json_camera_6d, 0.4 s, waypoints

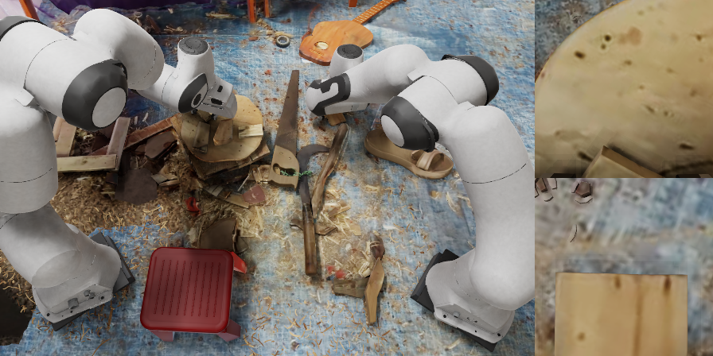R 220 -218 1345, -1 45 89, 93 -32 17, 73. L -189 -195 1208, -5 42 90, 96 28 -8, 48. Camera 1115, 1 -45 -90
{"right": {"position": [0.220, -0.218, 1.345], "rotation": [-0.366, -0.832, 0.418, 0.931, -0.322, 0.173], "gripper": 0.073}, "left": {"position": [-0.189, -0.195, 1.208], "rotation": [0.284, -0.862, 0.420, 0.957, 0.279, -0.076], "gripper": 0.048}}

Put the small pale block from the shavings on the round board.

{"right": {"position": [0.220, -0.218, 1.348], "rotation": [-0.371, -0.831, 0.414, 0.929, -0.328, 0.174], "gripper": 0.075}, "left": {"position": [-0.190, -0.194, 1.207], "rotation": [0.284, -0.862, 0.420, 0.957, 0.279, -0.077], "gripper": 0.042}}
